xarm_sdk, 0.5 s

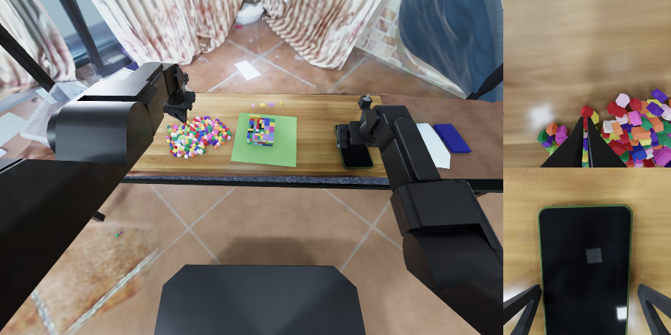R 625 -289 15, 26 1 -97, 2 -100 0, 99. L 714 250 21, 1 -1 -100, -9 -100 1, 4. Base. Camera 217 25 576, 50 0 -87, 1 -100 0
right.set_servo_cartesian([625.0, -289.4, 14.8, -180.0, -14.9, 1.2])
right.set_gripper_position(844)
left.set_servo_cartesian([713.8, 249.7, 21.1, 179.5, -0.7, -5.2])
left.set_gripper_position(31)
base.move(0.0, 0.0, 0.0)

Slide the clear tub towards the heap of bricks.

right.set_servo_cartesian([625.0, -286.9, 18.7, -180.0, -14.9, 1.6])
right.set_gripper_position(843)
left.set_servo_cartesian([718.2, 249.3, 23.1, 179.8, 0.4, -5.3])
left.set_gripper_position(34)
